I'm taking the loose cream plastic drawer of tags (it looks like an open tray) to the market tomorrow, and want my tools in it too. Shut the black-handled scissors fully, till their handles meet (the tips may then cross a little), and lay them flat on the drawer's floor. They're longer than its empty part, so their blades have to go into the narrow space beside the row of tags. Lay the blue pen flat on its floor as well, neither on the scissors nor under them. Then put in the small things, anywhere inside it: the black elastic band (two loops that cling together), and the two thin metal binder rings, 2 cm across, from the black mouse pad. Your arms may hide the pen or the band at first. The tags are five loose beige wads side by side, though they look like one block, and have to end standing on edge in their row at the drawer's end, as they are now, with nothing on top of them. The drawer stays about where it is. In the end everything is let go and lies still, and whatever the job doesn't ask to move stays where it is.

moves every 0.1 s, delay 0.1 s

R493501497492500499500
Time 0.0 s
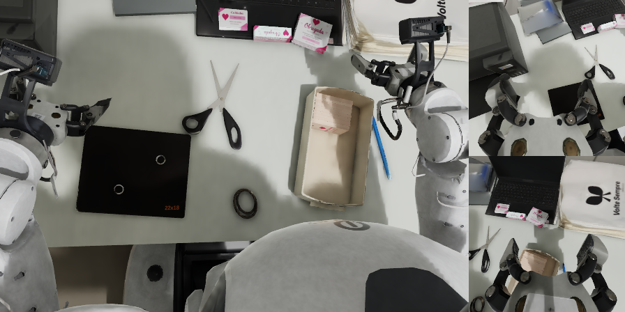C577 R604671339485559580599501517121e625665219 L461665310520558579596503473121e470653189

R487501494483500497500
R479496496479500496500
R476495496476500496500
R474494496475499496500e627394606
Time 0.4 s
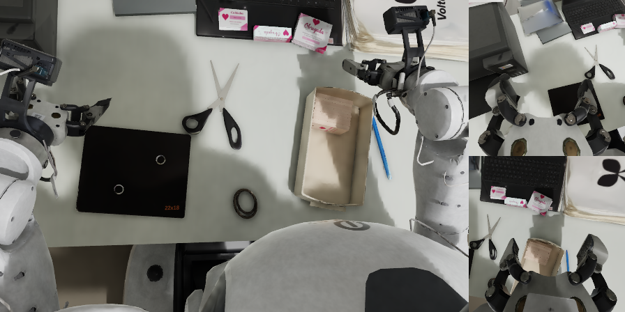C577 R597672336486577562599504516121e628661234 L461665310520558579596503473121e470653189

R495505488468500487500e602369607
R506509486464504484500e552366596
R508504489463506485500e513378583
R504499492464507485500e484392572
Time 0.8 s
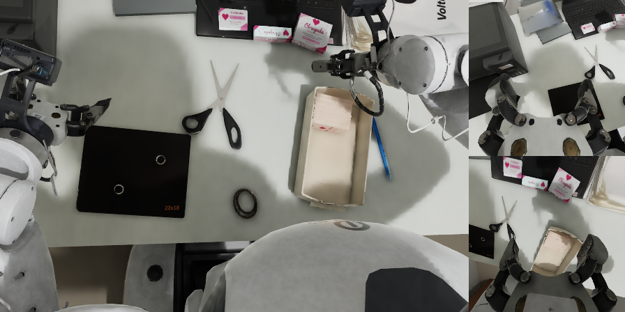C577 R583673330486594532597507522121e652631266 L461665310520558579596503473121e470653189

R497495496466506485500e462406562
R482495498470502487500e442426552
R471499499475499490500
R460513491484498494500
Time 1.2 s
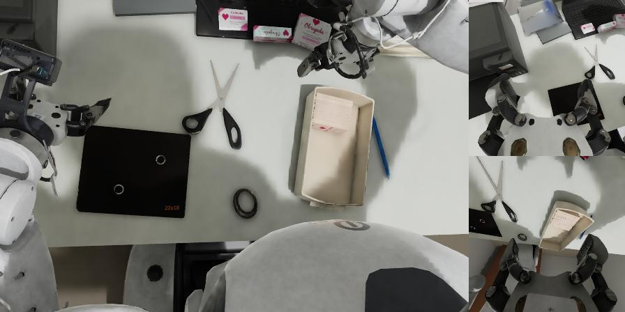C577 R576674325500599483598502517121e638602288 L461665310520558579596503473121e470653189

R455521488492497495500
R450529481500495499500e458510507
R449533482508494501500
R451533480509493502500
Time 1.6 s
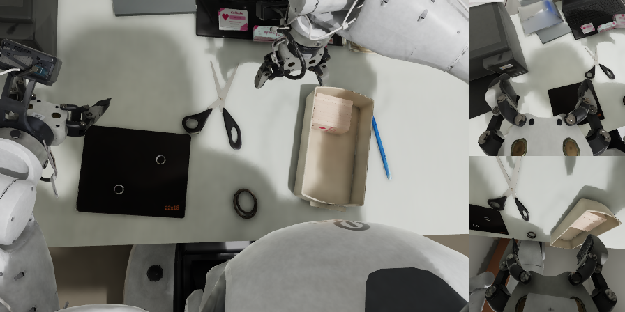C577 R557683320505597477598499521121e617600294 L461665310520558579596503473121e470653189

R449533477509493503500
R448532478509493504500
R447532477509493504500
R456536481507495503500
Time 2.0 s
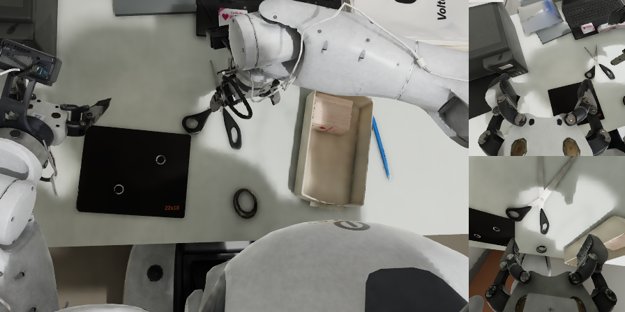C577 R534698313502600495595499531121e604611292 L461665310520558579596503473121e470653189

R465540483505496502500
R482537490503498501500
R493532493
R499518499
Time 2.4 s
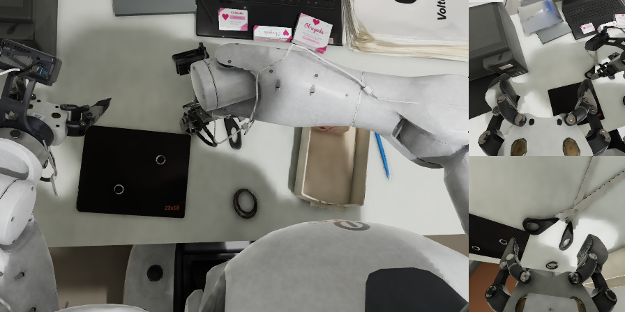C577 R525712309500600500594500535121e596620289 L461665310520558579596503473121e470653189

R499506498
hold
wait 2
R500507500
R501513501500499500500
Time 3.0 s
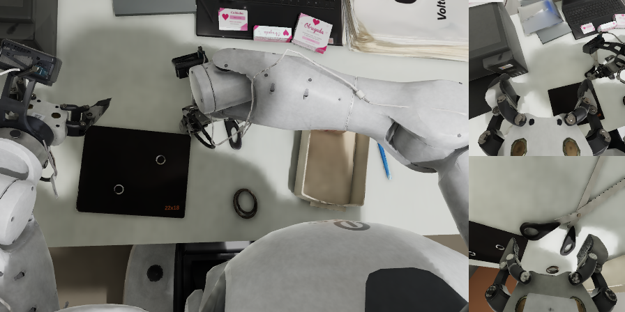C577 R524715309500600500594500535121e594623287 L461665310520558579596503473121e470653189

R502510499
R501503499
hold
hold
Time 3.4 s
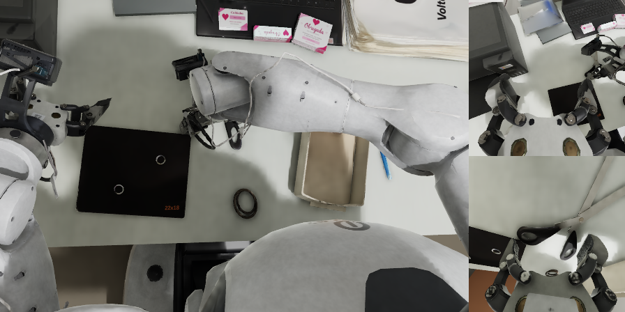C577 R525717309500600500594500535121e594624287 L461665310520558579596503473121e470653189

R500498500500500500470
R500496500500500500470
R500496500500500500481
R501499500500500500495
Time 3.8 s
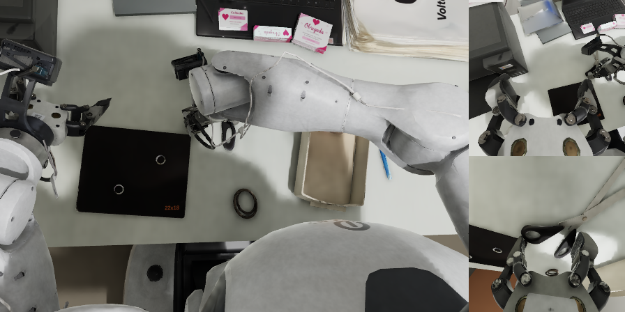C577 R524716308500600500593500536092e594623287 L461665310520558579596503473121e470653189

hold
hold
hold
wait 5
R500500500500500500529
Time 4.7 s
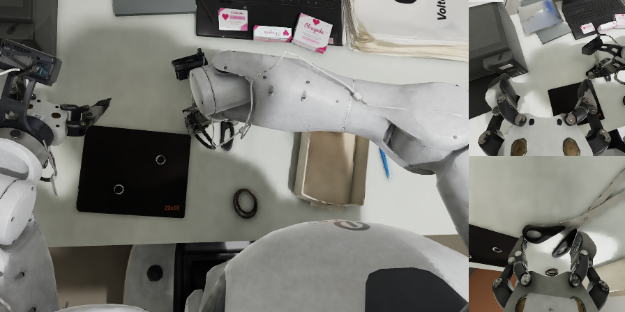C577 R525716309500600500593500536091e594623287 L461665310520558579596503473121e470653189

R500500500500500500529
R500500500500500500519
hold
hold
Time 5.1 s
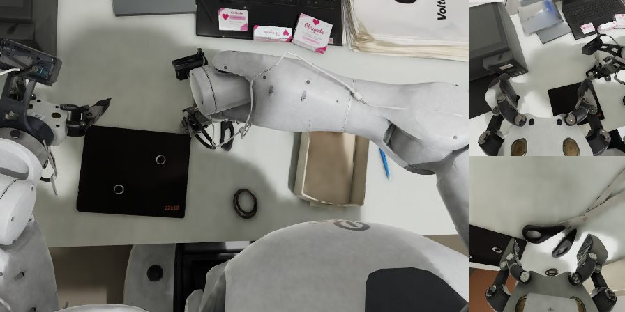C577 R525716309500600500593500536120e594623287 L461665310520558579596503473121e470653189

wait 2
R500500499500505500500
R501500498500510500500
R500500496499514501500
R500500495499516501500
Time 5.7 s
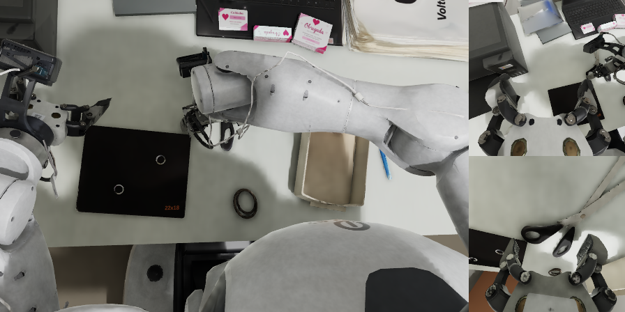C577 R525716308500600499597500525120e595623287 L461665310520558579596503473121e470653189

R504499501502517498500
R505499502502518498500e485463507
R506499502502519498500e488472504
R506499502502519498500e493482503
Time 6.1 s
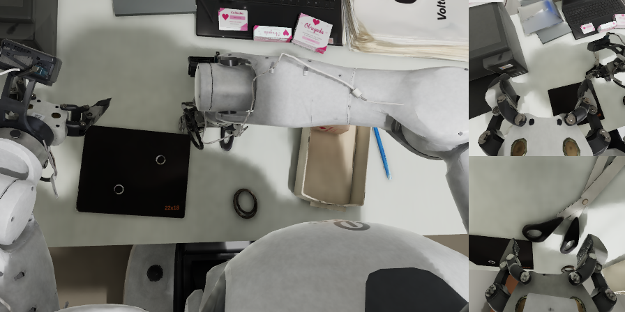C577 R525716306499600498600501499120e591613290 L461665310520558579596503473121e470653189

R504503501502512498500
R501507500501506499500
R499505497500503500500
R499502498e496496500
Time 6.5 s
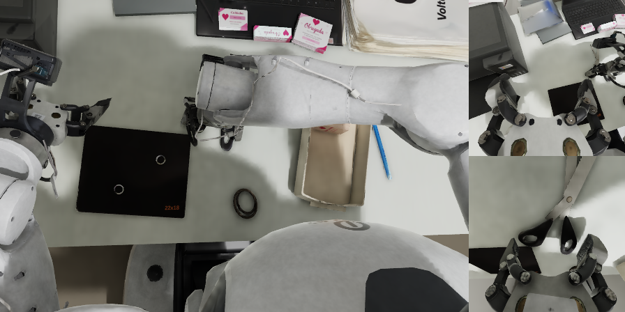C577 R526717306501600500599499486120e590610290 L461665310520558579596503473121e470653189

Re496494500
hold
hold
hold
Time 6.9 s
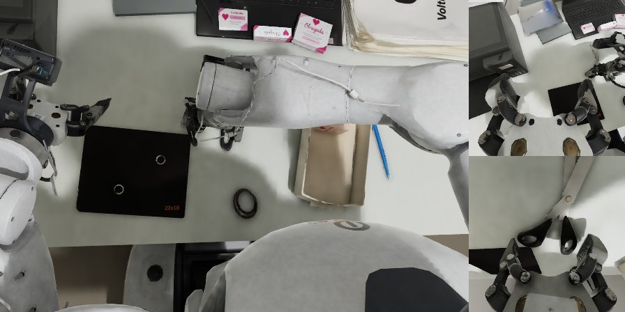C577 R527718306501600500599499485120e590610290 L461665310520558579596503473121e470653189

R498500499
hold
hold
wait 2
R500498500500500500460
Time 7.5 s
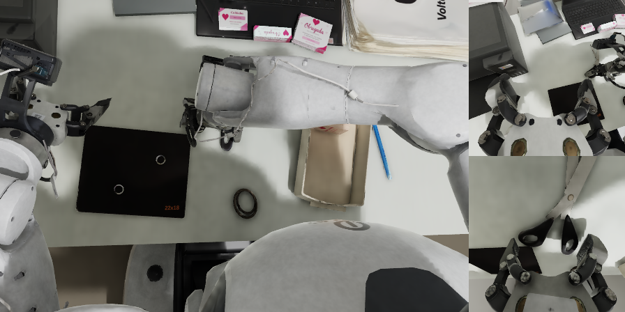C577 R526718306500600500599500486120e589610290 L461665310520558579596503473121e470653189

R500496500500500500460
R500495501500500500460
R502495500500500500463e493483501
R502497500500500500475e493484500
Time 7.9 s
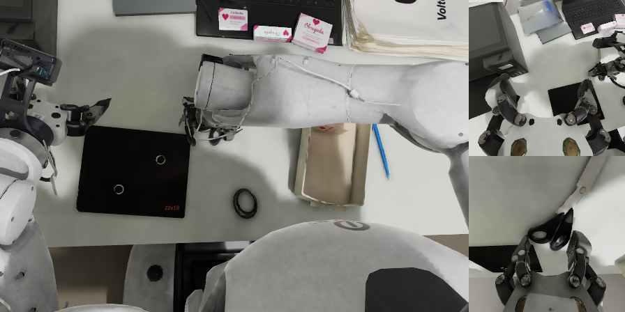C577 R526716306500600499599500485071e589608290 L461665310520558579596503473121e470653189

R503499502501499499488
R501500501500500499488
R500500501500500500488
hold
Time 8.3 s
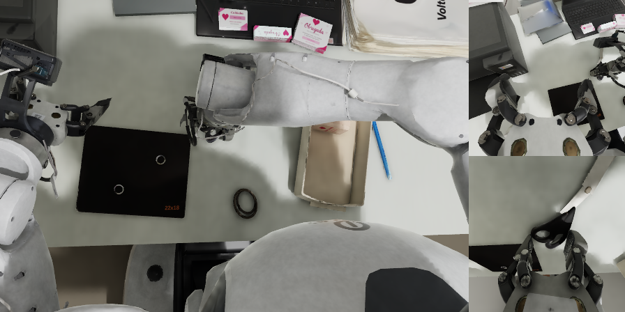C577 R526716306500600500599500485065e588605291 L461665310520558579596503473121e470653189

hold
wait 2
R505484498500498500490
R509469496500497500490
R511457497501496500490
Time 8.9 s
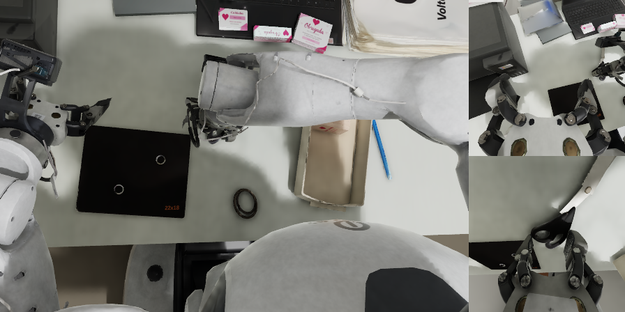C577 R528710305500600499599500488065e590599292 L461665310520558579596503473121e470653189

R513453496501495500490e514451503
R523457490501495500490e519448500
R536463489501495500490
R548480482500496500490
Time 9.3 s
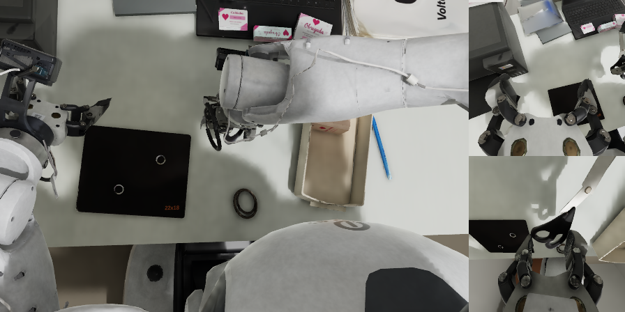C577 R537694300500600499600500495065e599583292 L461665310520558579596503473121e470653189

R553493478e536470496
R557502473500498499490e532473493
R559503475501497498490
R559503474
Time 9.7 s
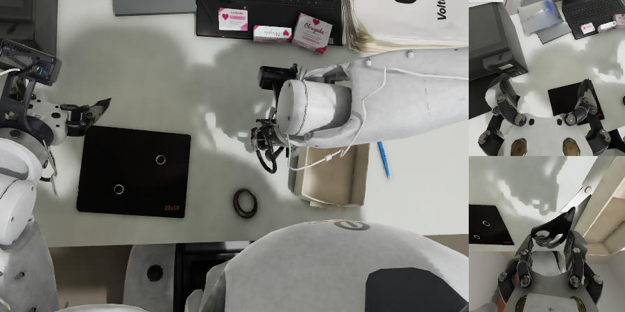C577 R556693292500600500600500498065e613573291 L461665310520558579596503473121e470653189

R558503473499498500490
R557503473e536486487
R556503473499499500490e535487485
R549503478
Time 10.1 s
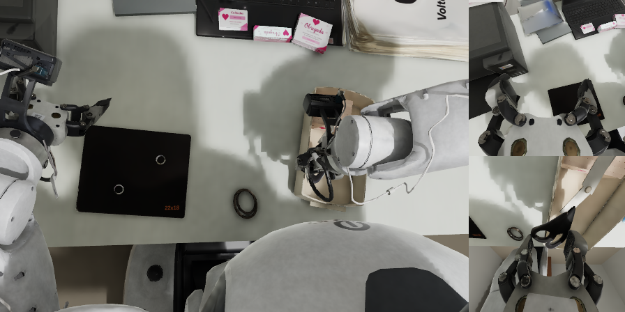C577 R579694281500600500600500502065e628568287 L461665310520558579596503473121e470653189

R540503482500500499490
R527501488
R517500492
R507500497
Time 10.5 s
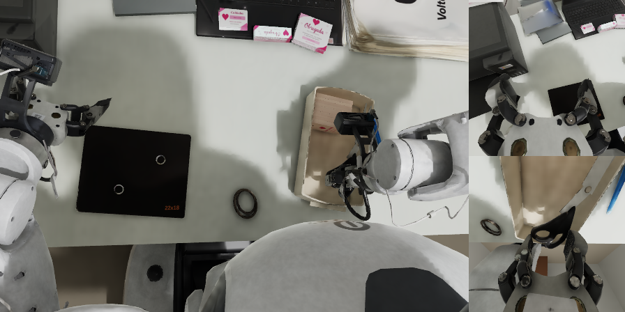C577 R594695275501600500600499502065e637566282 L461665310520558579596503473121e470653189

R502500499
hold
hold
R498509500500499500490
R497518500
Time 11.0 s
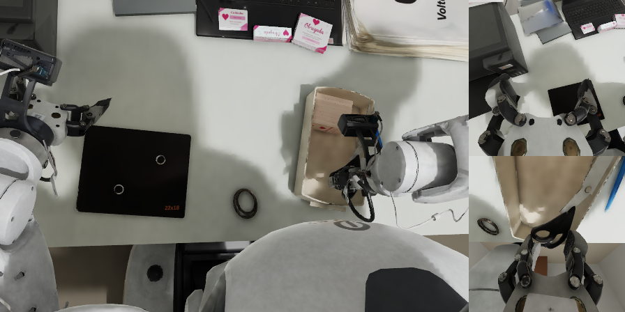C577 R595696274501600500600499502065e637567282 L461665310520558579596503473121e470653189

R498525499
R499527499
R500528498
R501528498e499529509
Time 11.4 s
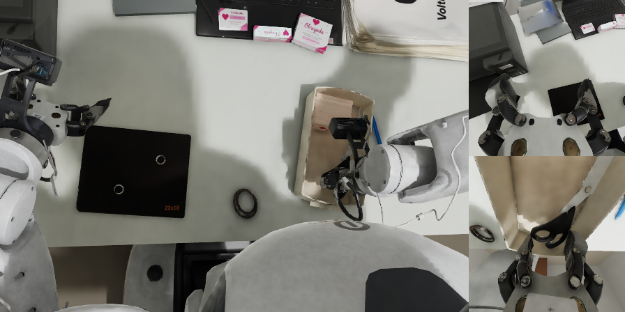C577 R594705275500600501600500503065e635575286 L461665310520558579596503473121e470653189

R500523498e500524506
R499517498
R499509499
R499503500
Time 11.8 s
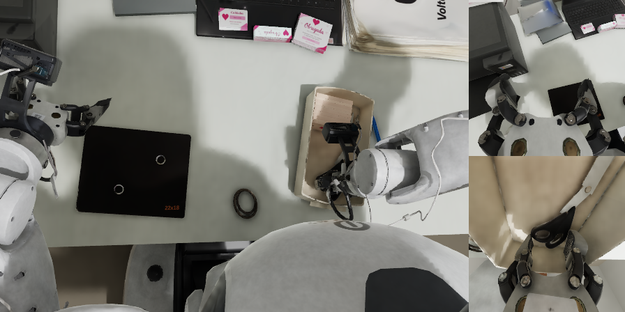C577 R594713274501600500600499503065e634583289 L461665310520558579596503473121e470653189

hold
hold
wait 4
R499500499500500500514
R500500499500500500508
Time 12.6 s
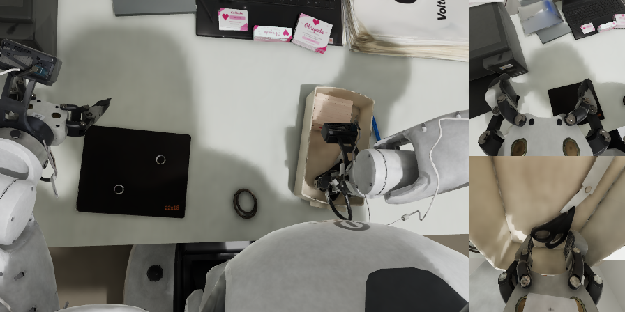C577 R594713274501600500600499503066e634583289 L461665310520558579596503473121e470653189

hold
hold
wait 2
R500484500
R500467500
